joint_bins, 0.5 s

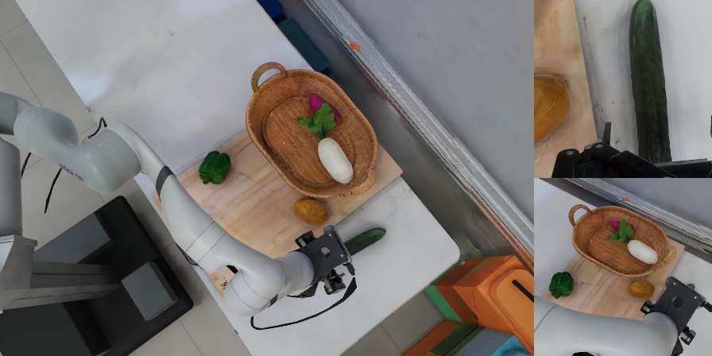R joints -138 -121 -46 -39 131 69 259, 690 -297 72, 49 7 -87, 34 -93 12, 87. Camera 531 -313 1102, 4 23 -97, 99 -16 0

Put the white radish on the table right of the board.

127 130 135 129 120 131 130 255
